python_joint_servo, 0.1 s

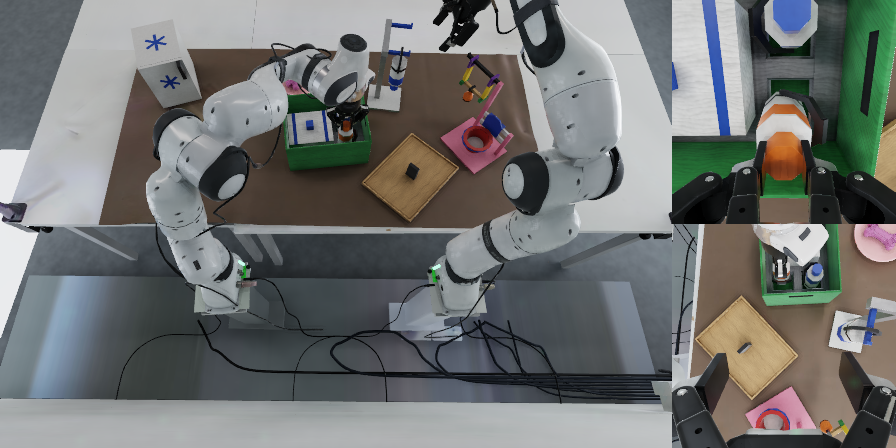R joints 22 -11 -15 -85 24 79 -80, 460 -240 505, -3 44 -90, 100 8 0, 86. L joints -66 11 18 -105 -2 116 -51, 434 -18 168, 0 2 -100, 11 -99 -2, 29. Camera -310 20 1193, 36 -1 -93, 1 -100 1
right.servo_j([0.388, -0.189, -0.260, -1.486, 0.415, 1.382, -1.397])
right.gripper.move(0.086)
left.servo_j([-1.153, 0.194, 0.308, -1.826, -0.036, 2.018, -0.885])
left.gripper.move(0.029)

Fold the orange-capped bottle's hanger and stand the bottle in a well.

left.servo_j([-1.151, 0.224, 0.305, -1.847, -0.049, 2.085, -0.881])
left.gripper.move(0.000)
